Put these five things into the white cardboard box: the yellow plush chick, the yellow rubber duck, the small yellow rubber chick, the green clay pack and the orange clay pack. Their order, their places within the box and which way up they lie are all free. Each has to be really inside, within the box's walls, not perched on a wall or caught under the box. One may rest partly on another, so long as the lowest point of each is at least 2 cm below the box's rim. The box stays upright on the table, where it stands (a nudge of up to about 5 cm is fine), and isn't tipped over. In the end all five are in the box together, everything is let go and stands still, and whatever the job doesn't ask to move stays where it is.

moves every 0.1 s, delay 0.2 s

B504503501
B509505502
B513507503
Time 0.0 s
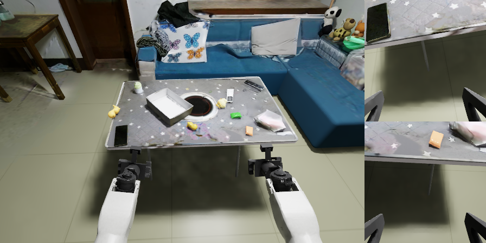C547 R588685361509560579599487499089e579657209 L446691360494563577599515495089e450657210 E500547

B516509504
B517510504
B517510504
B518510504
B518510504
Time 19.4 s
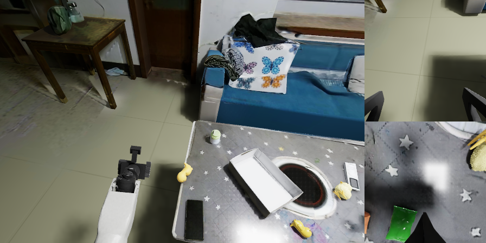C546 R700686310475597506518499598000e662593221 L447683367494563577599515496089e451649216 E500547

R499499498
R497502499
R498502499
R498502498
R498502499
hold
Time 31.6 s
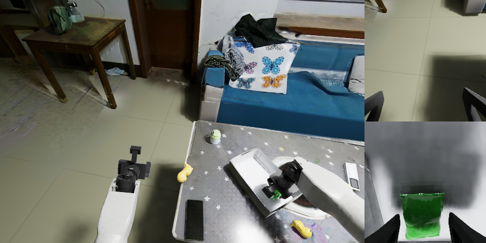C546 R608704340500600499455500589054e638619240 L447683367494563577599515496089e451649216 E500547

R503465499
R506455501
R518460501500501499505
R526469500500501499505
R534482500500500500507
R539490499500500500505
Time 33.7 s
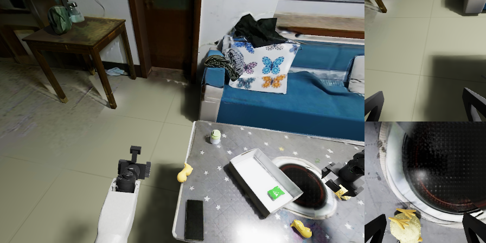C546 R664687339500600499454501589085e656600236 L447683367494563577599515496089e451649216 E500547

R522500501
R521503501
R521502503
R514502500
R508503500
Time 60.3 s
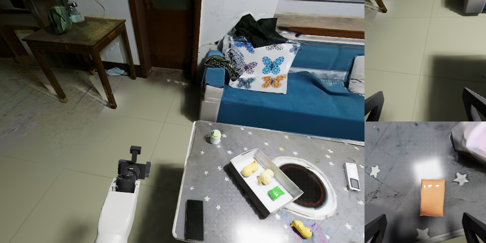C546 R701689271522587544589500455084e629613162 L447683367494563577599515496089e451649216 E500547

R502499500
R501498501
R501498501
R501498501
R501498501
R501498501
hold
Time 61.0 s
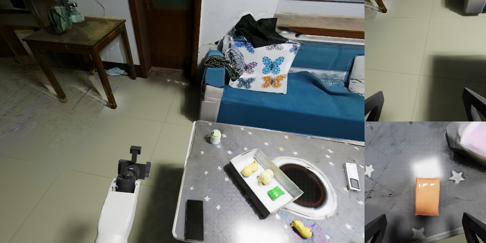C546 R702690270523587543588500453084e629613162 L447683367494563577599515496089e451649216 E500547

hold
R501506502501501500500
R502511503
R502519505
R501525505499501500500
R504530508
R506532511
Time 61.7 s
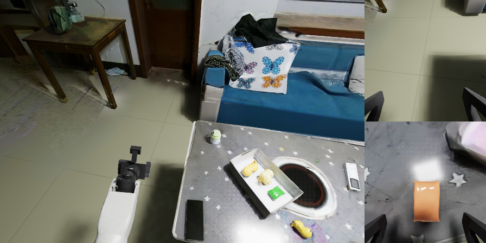C546 R703695271523587544588501452084e629615164 L447683367494563577599515496089e451649216 E500547

R507524510
R505515508
R503506505501501500460
R501502503500500500460
R499500502500500500460e503498500
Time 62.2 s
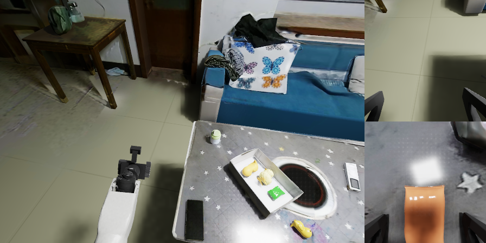C546 R705707274524587543587500451077e629619171 L447683367494563577599515496089e451649216 E500547

R500501500500500500460
R500500500500500500466
R500501499500500500468
R499501499500500500468
R500501499500500500468
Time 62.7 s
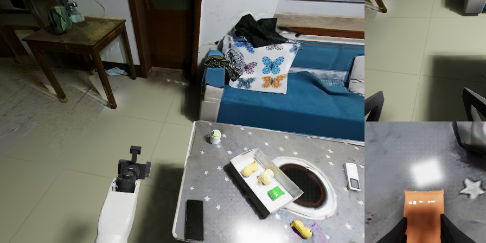C546 R705707275525586544587500451033e630619172 L447683367494563577599515496089e451649216 E500547

R499479499
R499456500
R501440499
R500437501
R497464500
R497489500
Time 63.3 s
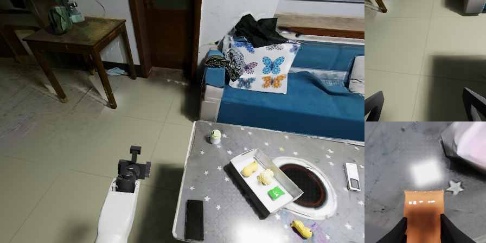C546 R706691274525587543587500450033e630615167 L447683367494563577599515496089e451649216 E500547

R497503500
R499502499
hold
hold
hold
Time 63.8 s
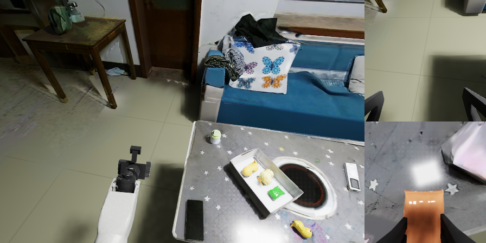C546 R705684275525587544587500452033e631613164 L447683367494563577599515496089e451649216 E500547

R491499506500498500490
R482499511500495500490
R472500514500493500490
R467499517500491500490
R466498518500491500490e506493498
R467499517499491500490
R468498518499491499490
R469497519500491499490
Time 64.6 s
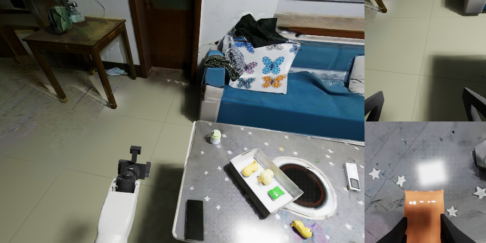C546 R691685281518587546592501462033e631612164 L447683367494563577599515496089e451649216 E500547

R468497519500491500490
R468497519500491500490
R468496519501491499490
R467497520501491499490
R467498519500491499490e512493508
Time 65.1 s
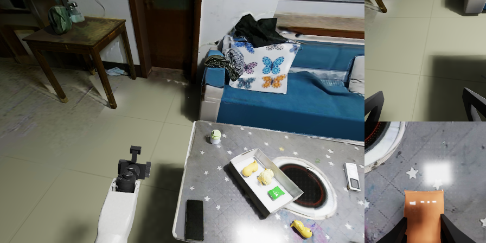C546 R675685290512587547597501475033e634611165 L447683367494563577599515496089e451649216 E500547

R468497520500491499490e515492510
R470494521501491499490
R469495520501491500490
R468497520501491500490
R467497519500491500490
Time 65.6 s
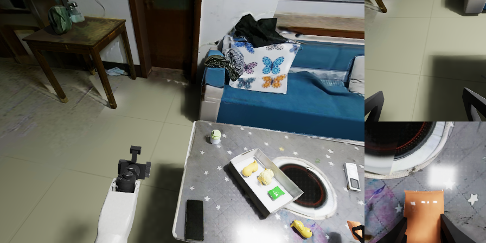C546 R661685297506587548599500488033e638610168 L447683367494563577599515496089e451649216 E500547

R469495520501491499490e517492517
R469495521501491499490e519490520
R469495521501491499490
R470495522501491499490
R468495522501491499490e515495524
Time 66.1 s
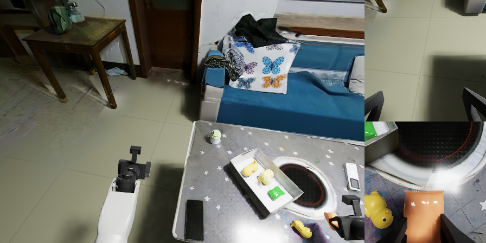C546 R643686307497587549600501504033e643608176 L447683367494563577599515496089e451649216 E500547

R468496520500491499490e517492526
R471493522501491499490
R471492525502492499490
R469494523501492500490
R467496520501491500490e511495530
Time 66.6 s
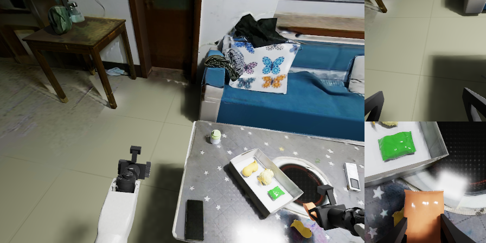C546 R627686316490587548598501518033e649607187 L447683367494563577599515496089e451649216 E500547

R469495521501491499490e513493532
R473492523502491498490
R474491527502492499490
R469495523501492500490
R466502520500491500490e500504532
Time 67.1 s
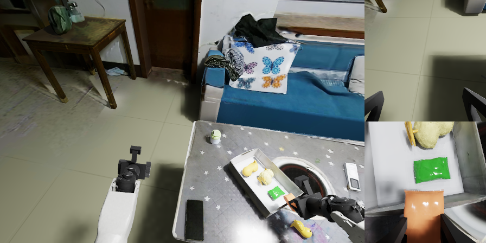C546 R612686323484587546595501531033e652607199 L447683367494563577599515496089e451649216 E500547

R470506521501492500490e499503533
R483503516501495499490
R490505517502497499490
R491512513e496504515
R488519507e496504514
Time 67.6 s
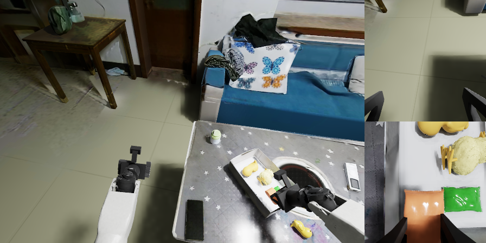C546 R596687332478587544590501544033e650611211 L447683367494563577599515496089e451649216 E500547

R492509505500499501490
R499504507
R500506505
R500506501
R498508498e503496505
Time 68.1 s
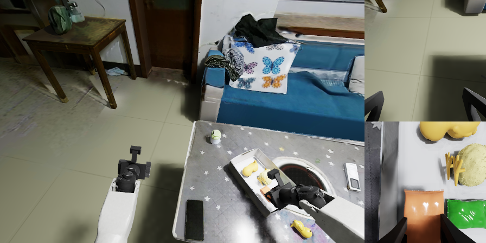C546 R593693335478587544589500545033e649613216 L447683367494563577599515496089e451649216 E500547

R498508499e503496506
R501507501
R506504504501500499519
R502506502501500500519
R501507500500500500517
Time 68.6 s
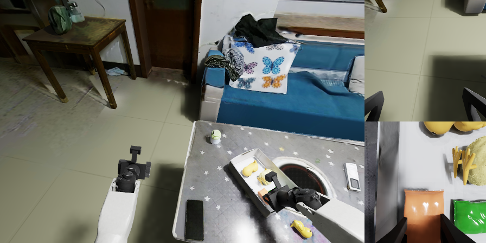C546 R592697334477587543589501545033e649613218 L447683367494563577599515496089e451649216 E500547

R500506499e503497504
R499503499e503496504
R501498502
R504497503
R502498502
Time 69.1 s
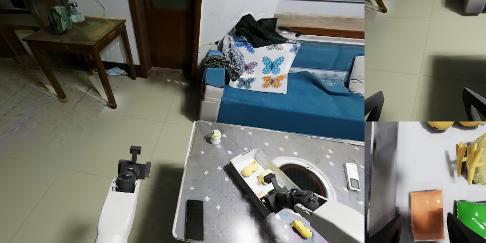C546 R592700334477587543589501546050e649613219 L447683367494563577599515496089e451649216 E500547

hold
R501487500
R501474500
R510463492498498498506
R516461481496495497506
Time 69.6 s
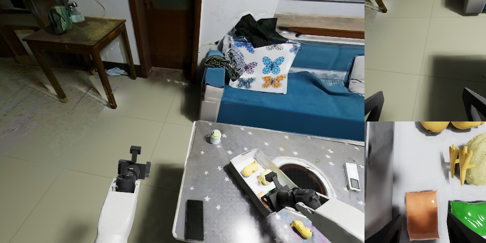C546 R593698335477587544589501545050e650611219 L447683367494563577599515496089e451649216 E500547

R525476472494494496510
R529491469494495495507e529453497
R528501468493495496509e524457499
R528503468493495496506
R528501472495495496509
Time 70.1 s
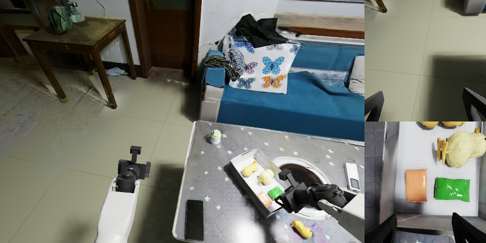C546 R600684328478590538586500550061e661596217 L447683367494563577599515496089e451649216 E500547

R527504471495495496507
R516504480496496497500
R515506481496497497500
R513506482496497498500
R514507481496496498500
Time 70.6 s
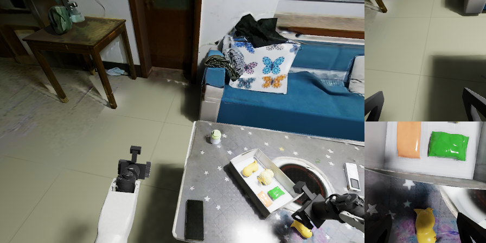C546 R614686314482594527583499556072e668580216 L447683367494563577599515496089e451649216 E500547

R512505487498498498500
R507504491499499499500
R507505490498498499500
R507505489498498498500
R507504491498498498500
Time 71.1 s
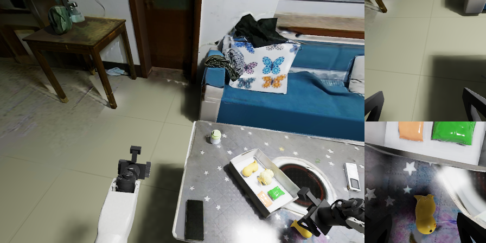C546 R617687308482596523580500560072e670575215 L447683367494563577599515496089e451649216 E500547

R506504492
R505504492e502492503
R505505492498499500500e502492503
R507502495
R506497504
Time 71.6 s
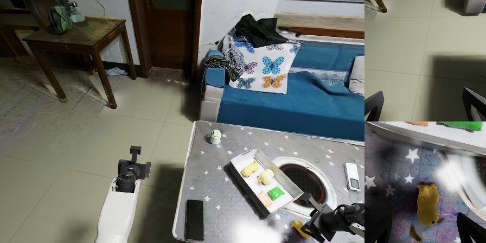C546 R619690303483597520578501562072e671573215 L447683367494563577599515496089e451649216 E500547

R504499501
hold
R500501498
R500501498
hold
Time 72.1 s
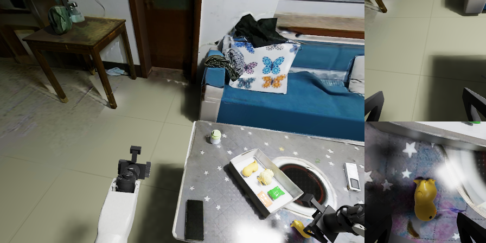C546 R621690303484597520578500562072e671572216 L447683367494563577599515496089e451649216 E500547

hold
R499515500500501499500
R499530500500502499500
R496540499
R493541497
R495529499
R498518503
R498507503501500501460
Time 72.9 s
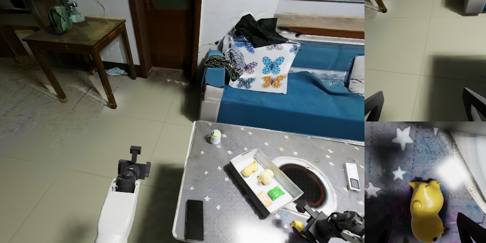C546 R622705302485597519580500560072e667583215 L447683367494563577599515496089e451649216 E500547

R499501503501500500460
R500500501500500500460
R500500500500500500462
R500500501500500500473
R501500501500500500473
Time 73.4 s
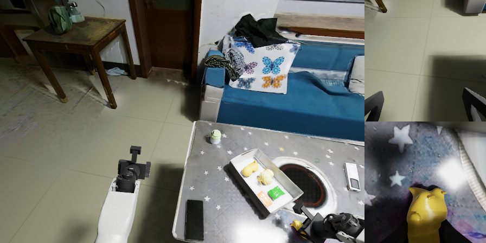C546 R621708302484597520580501560028e666587215 L447683367494563577599515496089e451649216 E500547

R501500501500500500473
R501477500
R500455500
R503438501
R507436501
R505461498
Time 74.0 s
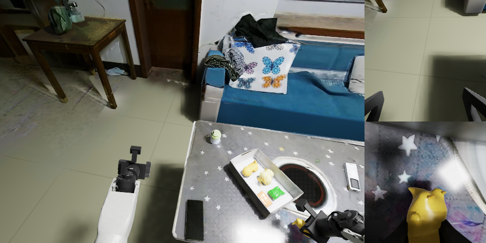C546 R621698303483597520580501560028e668580215 L447683367494563577599515496089e451649216 E500547

R502486496
R497501495
R496504495
R498502497
R499501498
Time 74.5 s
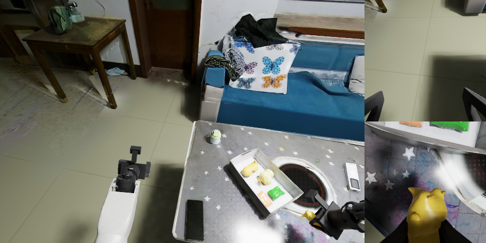C546 R622683304484596521579499561028e672566216 L447683367494563577599515496089e451649216 E500547

R499501498
R499501498
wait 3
R494497507501501501490
R488494514502502501490
R479493523503502503490
R475491532505503503490
R473494535505503504490
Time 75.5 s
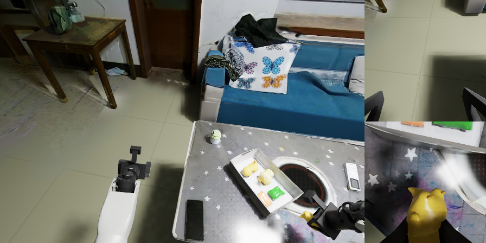C546 R620684304485597520580500560028e672568216 L447683367494563577599515496089e451649216 E500547

R473497533505503504490
R473499532505503504490
R474497533505504503490
R474497534505504503490
R474496534506503503490e486526516
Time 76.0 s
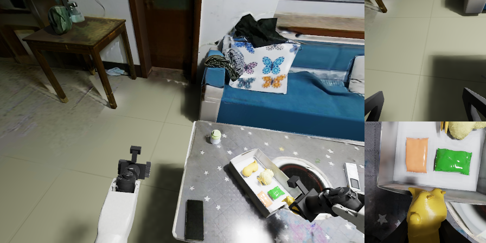C546 R608683318480594528583501555028e667583218 L447683367494563577599515496089e451649216 E500547

R474497534506503503490e486523519
R474496535505503503490
R477496538506504503490
R473500534505504503490
R473506531505503503490
